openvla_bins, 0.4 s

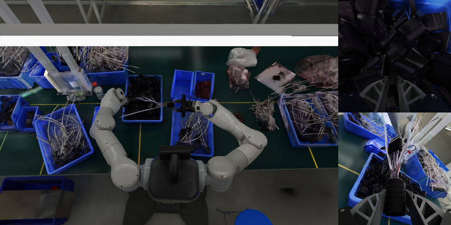R 15 -49 1213, -90 -7 42, 0 -98 -18, 29. L -238 -21 1392, 45 35 82, 16 87 -46, 9. Camera 1283, 2 -47 -88

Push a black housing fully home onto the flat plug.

128 128 128 128 128 128 0 123 122 117 129 128 128 0
